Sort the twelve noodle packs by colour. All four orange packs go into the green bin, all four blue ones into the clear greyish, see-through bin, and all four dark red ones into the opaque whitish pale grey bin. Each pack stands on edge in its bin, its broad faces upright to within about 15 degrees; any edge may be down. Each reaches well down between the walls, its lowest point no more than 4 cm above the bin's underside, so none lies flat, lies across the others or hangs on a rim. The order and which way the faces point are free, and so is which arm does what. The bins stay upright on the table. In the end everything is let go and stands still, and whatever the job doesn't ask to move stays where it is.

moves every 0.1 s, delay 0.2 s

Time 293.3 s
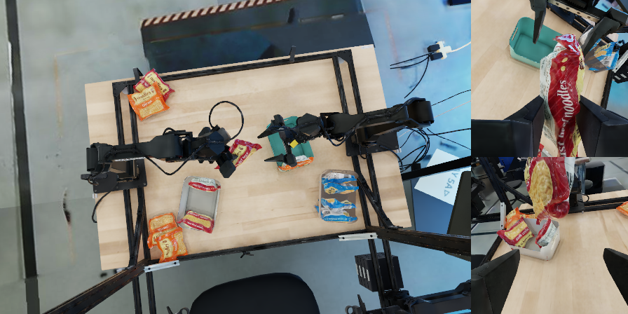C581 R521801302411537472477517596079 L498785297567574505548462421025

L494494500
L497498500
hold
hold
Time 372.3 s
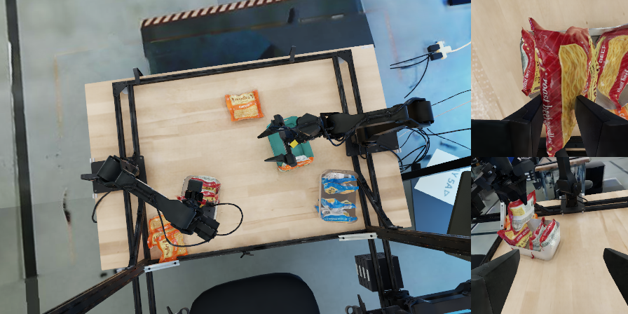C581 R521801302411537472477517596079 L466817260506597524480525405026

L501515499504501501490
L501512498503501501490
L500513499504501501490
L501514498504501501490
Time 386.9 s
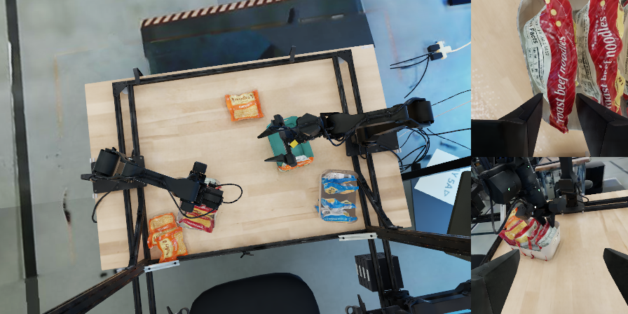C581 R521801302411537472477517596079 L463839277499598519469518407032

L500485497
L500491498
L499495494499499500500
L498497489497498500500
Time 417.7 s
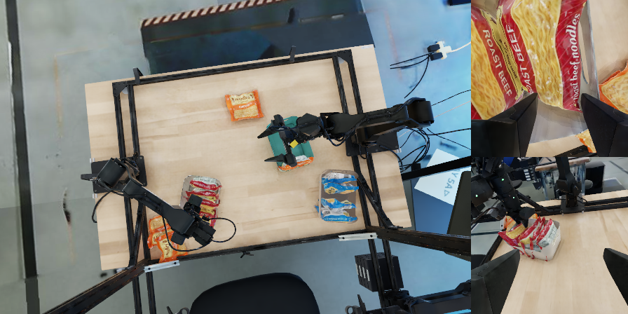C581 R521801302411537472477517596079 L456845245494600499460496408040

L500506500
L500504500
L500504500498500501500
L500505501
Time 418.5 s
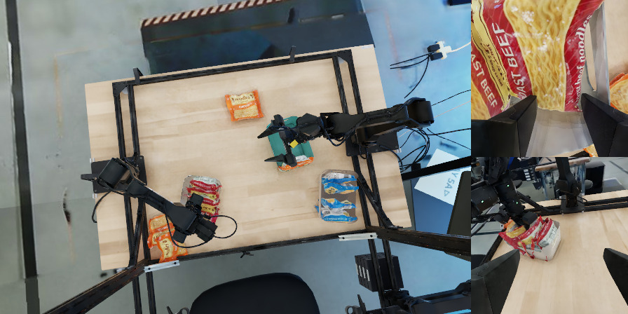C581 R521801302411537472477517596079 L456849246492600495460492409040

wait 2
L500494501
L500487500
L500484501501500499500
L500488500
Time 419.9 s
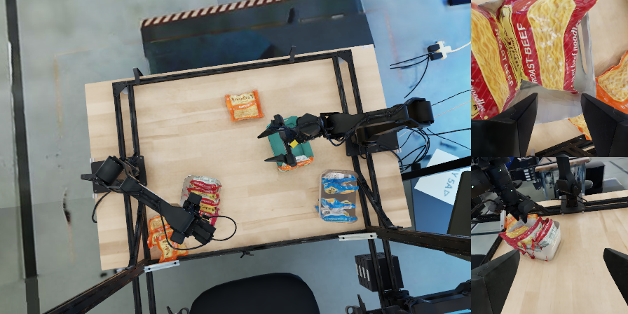C581 R521801302411537472477517596079 L456838247493600499461497408040

L501489501
L503491504500497500500
L505491507500495499500
L507490510501494499500
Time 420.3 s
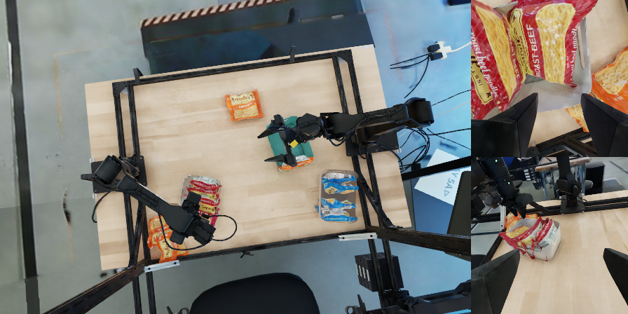C581 R521801302411537472477517596079 L457833247494600500463498407040

L507490509501495499500
L507490508500495499500
L505494507500496500500
L504496507500496500500
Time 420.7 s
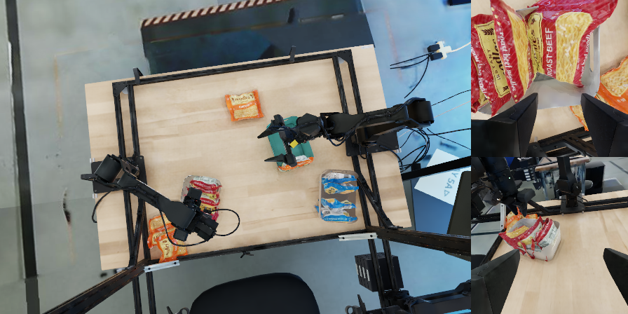C581 R521801302411537472477517596079 L459829251495600501470500405040

L504496506500497500500
L503497505500497500500
L503497505500497500500
L503497504
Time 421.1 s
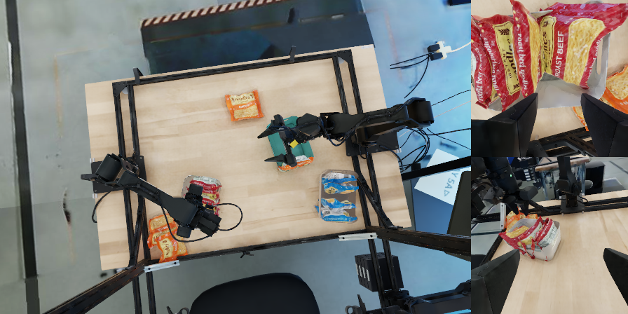C581 R521801302411537472477517596079 L461828254495600501475500403040

L503497503500498500500
L503498503
L503498504500498500500
L502497504500498500500
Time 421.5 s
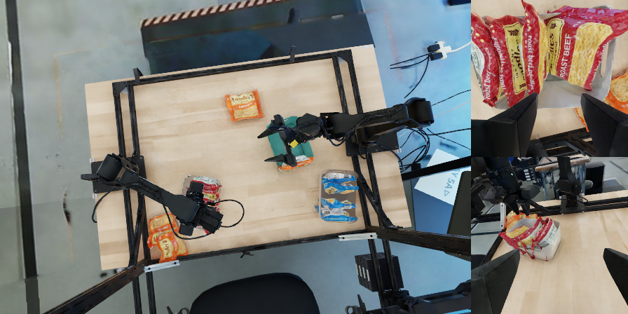C581 R521801302411537472477517596079 L462827255495600501478500402040

L502497503500497499500
L502498503
L503498504500498500500
L503498504
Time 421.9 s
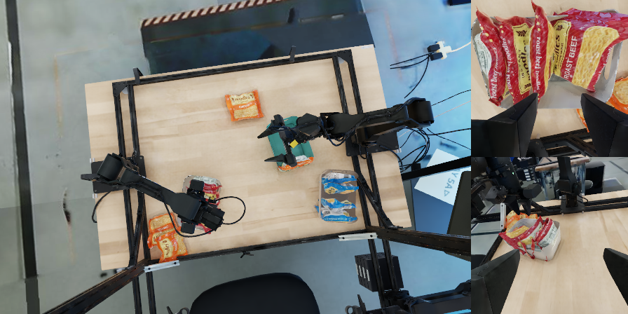C581 R521801302411537472477517596079 L463826257495600502481501402040

L503497503500498500500
L502498502
L501499501
hold
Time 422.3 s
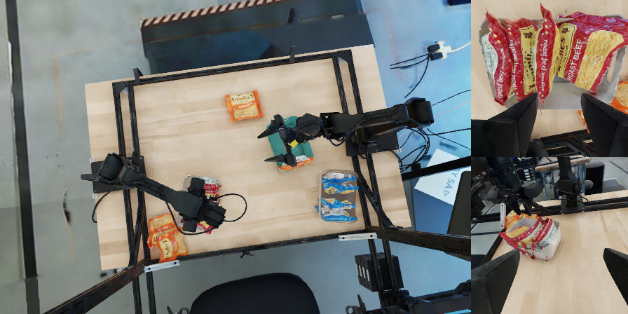C581 R521801302411537472477517596079 L464826258495600502483501401040

hold
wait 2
L503504502
L506509504500501500500
L508512505500502500500
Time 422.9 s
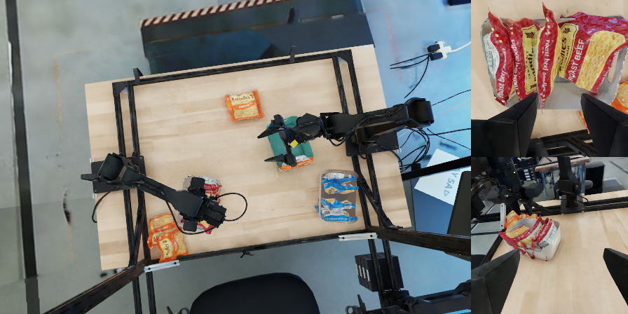C581 R521801302411537472477517596079 L464826259495600502484501401040

L507511505500503500500
L507512505
L506512503
L505512503500502500500
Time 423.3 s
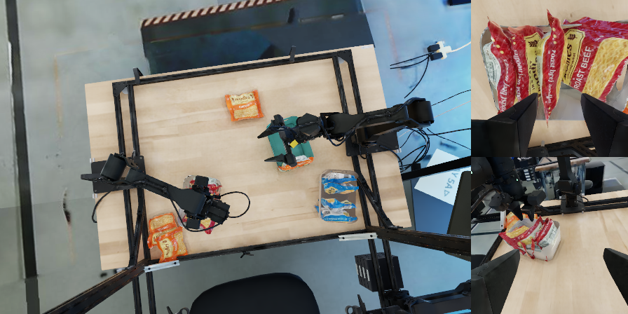C581 R521801302411537472477517596079 L467830261495600502481501402040

L503509502
L502508501
L501509501
L500510500
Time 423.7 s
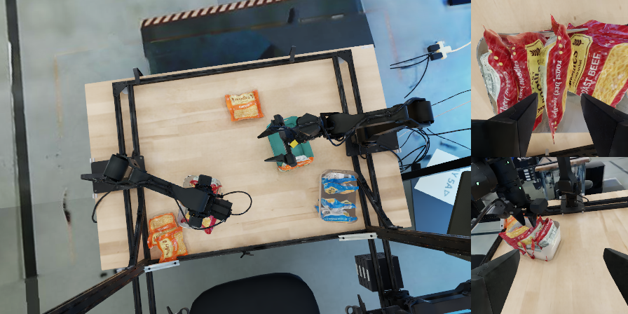C581 R521801302411537472477517596079 L469835262495600502479501402040

L499508500
L500506500
L501506500
L500507500
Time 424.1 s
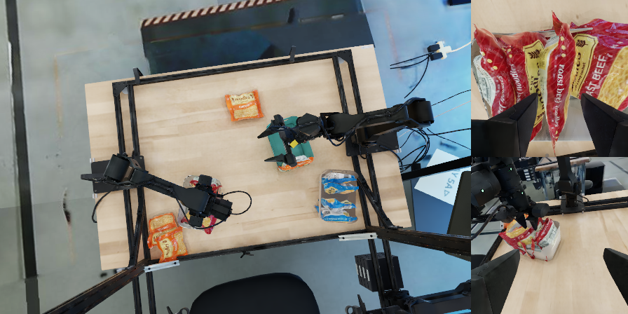C581 R521801302411537472477517596079 L469838262495600502479501402040

L500506500
L500505499
L500504500
L500504500
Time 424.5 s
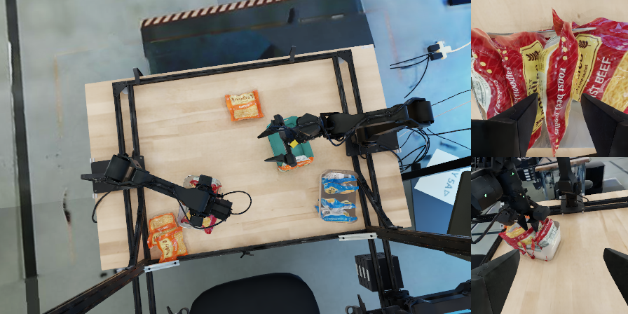C581 R521801302411537472477517596079 L469840262495600502479501402040

L501505500
L501505500
L500505500
L500504500
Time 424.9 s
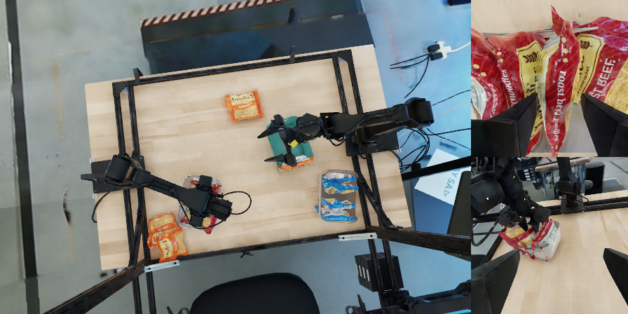C581 R521801302411537472477517596079 L469842262495600502479501402040

L500504499
L500504500
L500505500
L500505500
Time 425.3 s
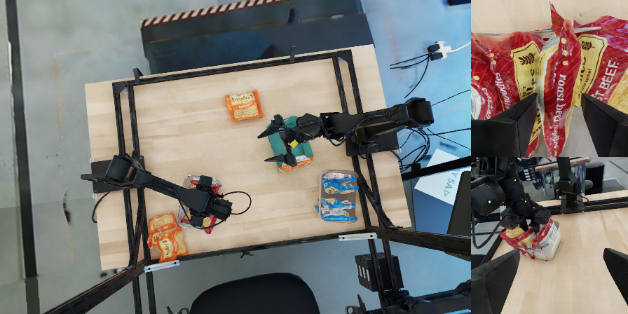C581 R521801302411537472477517596079 L469844262495600502479501402040

L500503500
hold
hold
hold
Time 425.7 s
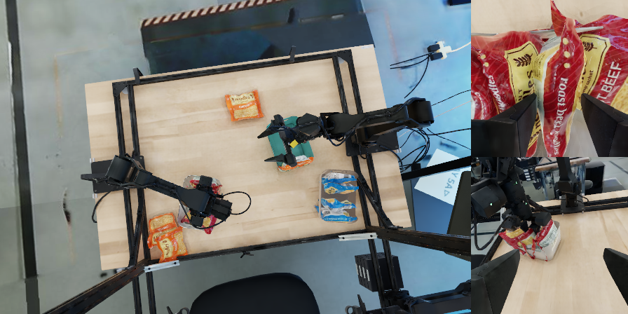C581 R521801302411537472477517596079 L468845262495600502479501402040

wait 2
L500500500500500500460
L500500500500500500460
L500499497498499500473
L500498495496498501476
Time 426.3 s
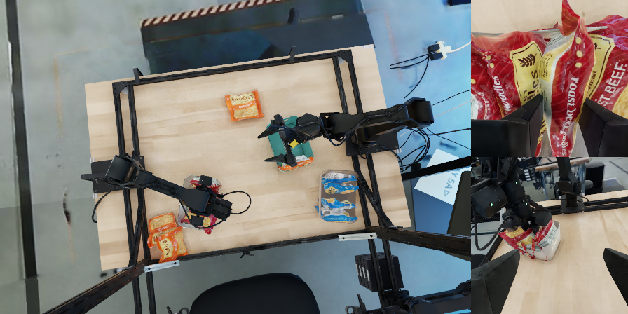C581 R521801302411537472477517596079 L469845262495600502479501402027

L499499495496498501477
L499499495496498501477
L499500496496498501490
L500499494495498500490
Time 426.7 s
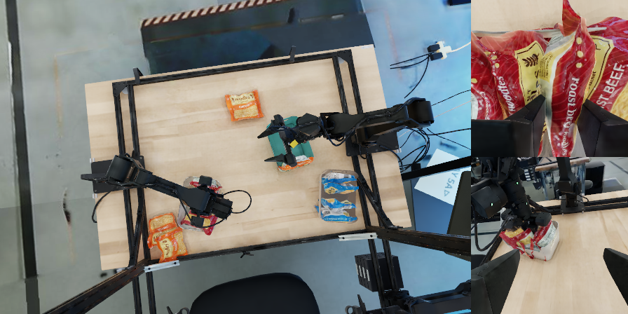C581 R521801302411537472477517596079 L468845261494600498481497402024

L500499496497498500490
L500500496497498500490
L499500495496498500490
L499500494495498501490
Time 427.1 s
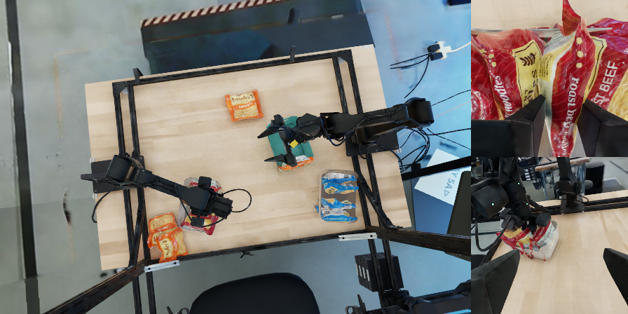C581 R521801302411537472477517596079 L468845259493600493484492402024

L500499496497499501490
L501499498
hold
hold
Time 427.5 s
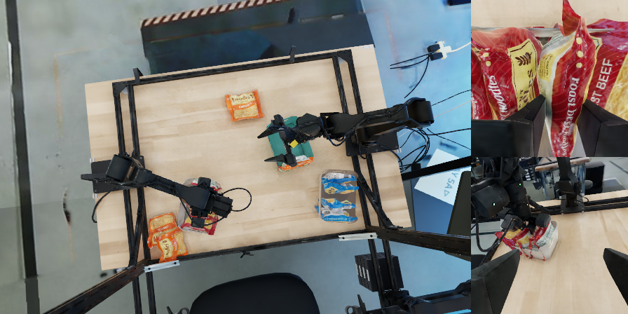C581 R521801302411537472477517596079 L468845258493599489487488402024

hold
R490511495501502495500
R480521491501504490500
R479524490501505488500
R478523492500505489500
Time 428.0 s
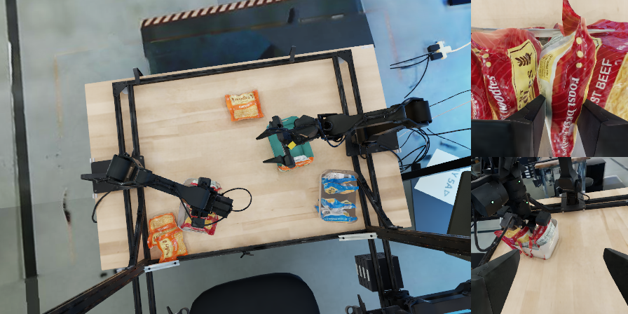C581 R519803300413541473478517596079 L468845258493599489487488402024

R476524491501506488500
R478523491501505489500
R479523490501505488500
R477525491501506487500
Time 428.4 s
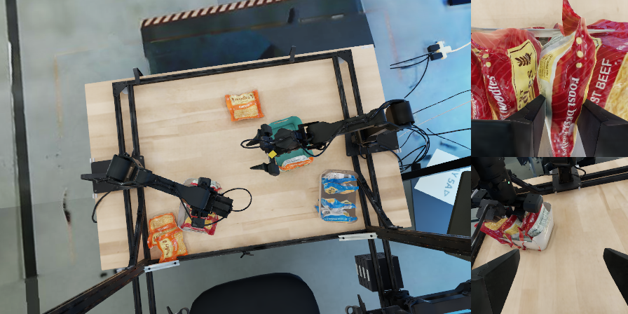C581 R510814297419555480489518598079 L468845258493599488487488402024

R479523490501505489500
R479525491501505489500
R478523491500505489500
R480521491500505489500
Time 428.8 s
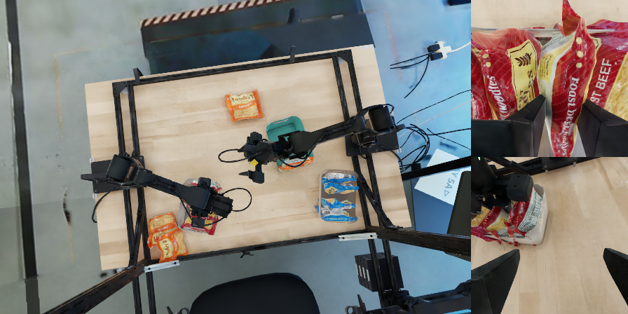C581 R501824293428568487499518598079 L468845258493599488487488402024

R488512495500503493500
R490510496501502494500
R489511496501503495500
R490511496500503495500
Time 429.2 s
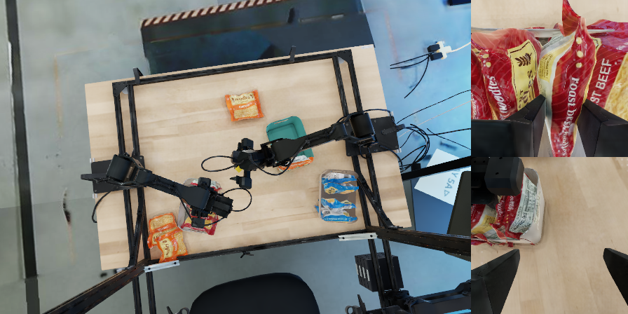C581 R495831290437577491506517598079 L468845258493599488487488402024

R492509497500502496500
R493507498500501496500
R495506498501501497500
R496505498500501498500
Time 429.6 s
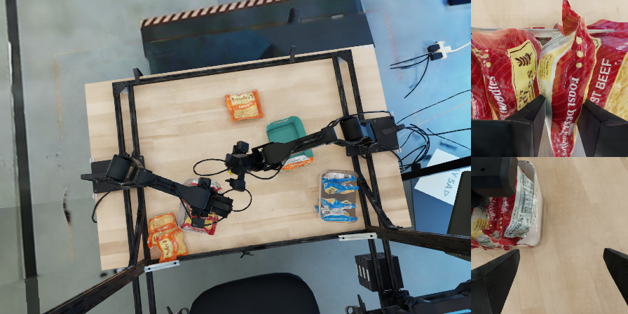C581 R491835288442581493510516598079 L468845258493599488487488402024

R497504498500501498500
R497503499
R497503499500501498500
R496504499
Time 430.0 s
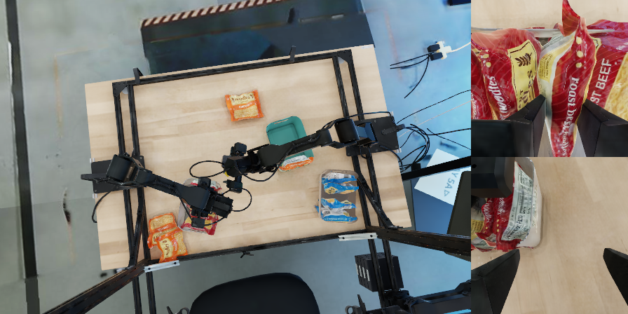C581 R490838288444583494512515598079 L468845258493599488487488402024

R497502499
hold
hold
hold
